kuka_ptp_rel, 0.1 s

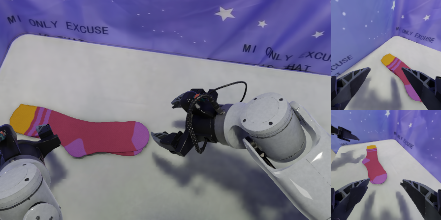R joints -53 -47 39 -103 35 36 33, 438 10 109, 26 75 -61, 94 -33 0, 78. L joints 113 -88 -83 -137 -36 45 68, 345 302 109, 61 50 -62, 64 -77 0, 78. Camera 101 -44 798, 46 8 -88, 17 -99 0

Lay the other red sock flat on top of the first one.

END
